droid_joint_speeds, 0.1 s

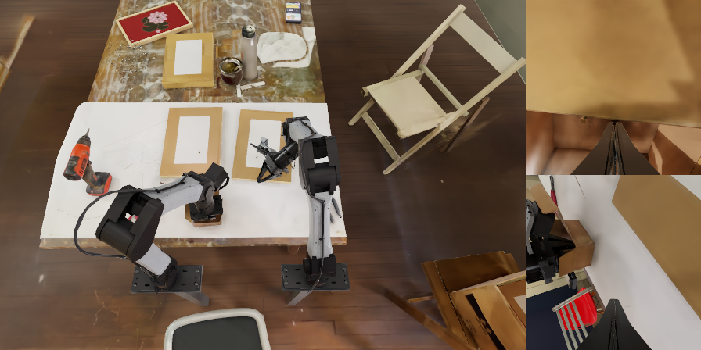R joints 7 132 95 -81 -49 -37, 320 -62 68, -41 71 -58, 30 -49 -82, 0. L joints -30 91 44 -43 -1 -41, 206 114 16, 1 1 -100, 19 -98 -1, 3. Camera -160 -49 1002, 47 -2 -88, -2 -100 2

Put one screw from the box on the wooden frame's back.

[0.00, 0.00, 0.00, 0.00, 0.00, 0.00, 1.00, 0.02, -0.23, 0.26, -0.46, 0.01, 0.02, 1.00]
